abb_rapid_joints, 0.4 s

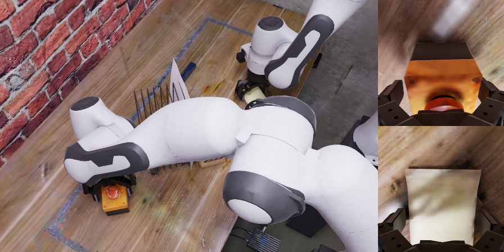R joints 6 17 -3 -148 4 165 -8, 436 -235 12, 0 0 -100, -62 -79 0, 85. L joints 3 44 0 -89 18 119 -3, 642 335 45, -23 26 -94, -76 -64 0, 85. Camera 273 550 996, 26 -47 -84, -88 -48 0
T_ROB_R: MoveAbsJ [6.5,17.1,-3.3,-148.3,3.8,165.4,-7.6], vmax, fine, tool0;
T_ROB_R: g_MoveTo 84.9;
T_ROB_L: MoveAbsJ [2.7,44.0,0.0,-89.0,18.3,119.0,-3.4], vmax, fine, tool0;
T_ROB_L: g_MoveTo 85.0;

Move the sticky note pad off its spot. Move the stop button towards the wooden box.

T_ROB_R: g_MoveTo 81.0;
T_ROB_L: MoveAbsJ [2.8,43.2,-0.2,-90.0,18.2,119.3,-3.5], vmax, fine, tool0;
T_ROB_L: g_MoveTo 81.0;
